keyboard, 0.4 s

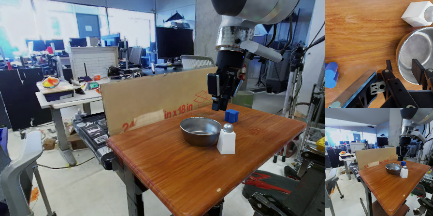R 168 173 490, -17 97 -15, -79 -22 -57, 36. Camera 263, 0 34 94, 100 1 0

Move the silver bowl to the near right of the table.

> a1 f4
